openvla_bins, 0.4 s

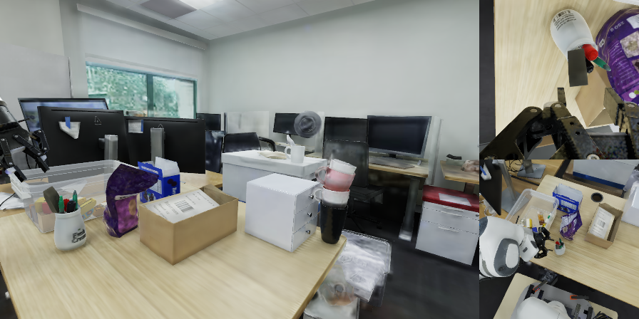R -499 31 562, 51 84 17, 40 -40 82, 46. Camera 360, 3 -98 -19

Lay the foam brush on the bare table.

142 154 133 128 128 128 130
